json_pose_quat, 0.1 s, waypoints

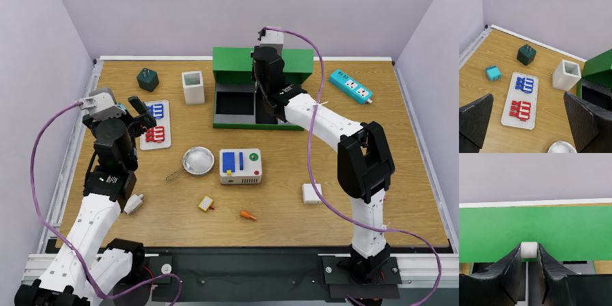R 551 -51 220, 98 -3 -21, -3 -100 0, 18. L 336 307 268, 97 24 -8, 25 -93 26, 83. Camera -172 50 947, 49 0 -87, 0 -100 0
{"right": {"position": [0.551, -0.051, 0.220], "rotation": [0.010, 0.779, -0.012, 0.627], "gripper": 0.018}, "left": {"position": [0.336, 0.307, 0.268], "rotation": [0.010, 0.713, 0.185, 0.677], "gripper": 0.083}}

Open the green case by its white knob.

{"right": {"position": [0.597, -0.055, 0.238], "rotation": [0.010, 0.757, -0.012, 0.653], "gripper": 0.000}}
